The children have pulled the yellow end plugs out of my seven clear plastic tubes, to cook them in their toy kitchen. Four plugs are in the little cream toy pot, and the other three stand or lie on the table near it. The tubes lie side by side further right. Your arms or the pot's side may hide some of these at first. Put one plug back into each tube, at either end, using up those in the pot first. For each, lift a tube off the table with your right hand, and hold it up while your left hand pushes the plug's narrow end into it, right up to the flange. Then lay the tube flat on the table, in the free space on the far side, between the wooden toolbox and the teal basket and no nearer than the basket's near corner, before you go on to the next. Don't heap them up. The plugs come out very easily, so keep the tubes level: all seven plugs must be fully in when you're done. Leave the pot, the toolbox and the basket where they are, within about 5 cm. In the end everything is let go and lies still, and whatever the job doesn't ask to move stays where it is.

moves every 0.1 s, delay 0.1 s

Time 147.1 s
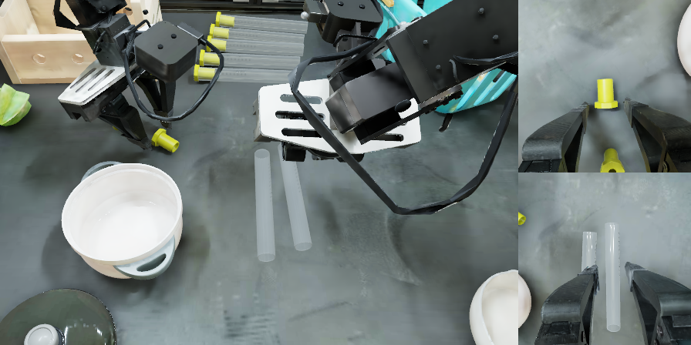C552 R514592330477586546597520511024 L472603346530594483451501413034

R501507493503501499500
R501505494
R500502495
R499500496
R500500497
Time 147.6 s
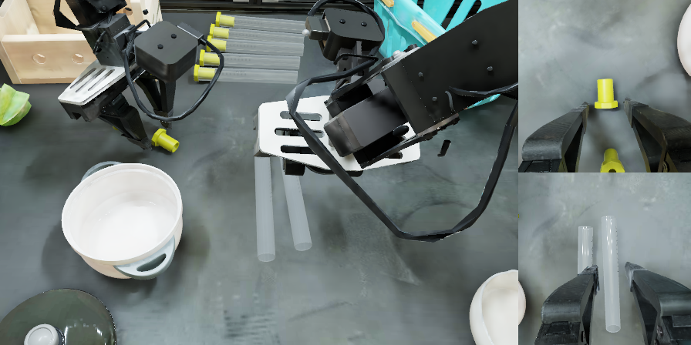C552 R515594329479585547598519510024 L472603346530594483451501413034

R500500497
R500500497
R500500498
R500500498
hold
hold
